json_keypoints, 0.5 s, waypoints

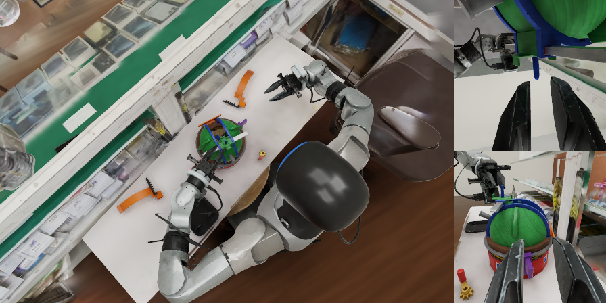R 263 -180 159, 22 97 5, 98 -22 1, 21. L 236 46 180, 27 -93 -25, 96 27 5, 14. Camera 82 155 919, 18 -16 -97, -67 -74 0
{"right": {"points": [237.1, -297.0, 152.5, 243.4, -175.6, 158.9, 283.5, -184.7, 159.2]}, "left": {"points": [204.0, 157.2, 210.7, 252.7, 50.3, 181.1, 220.2, 41.3, 179.5]}}

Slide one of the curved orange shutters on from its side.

{"right": {"points": [237.0, -297.0, 152.3, 243.6, -175.6, 158.8, 283.5, -184.7, 159.1]}, "left": {"points": [203.1, 164.3, 212.2, 250.7, 56.8, 183.4, 218.9, 48.1, 182.2]}}
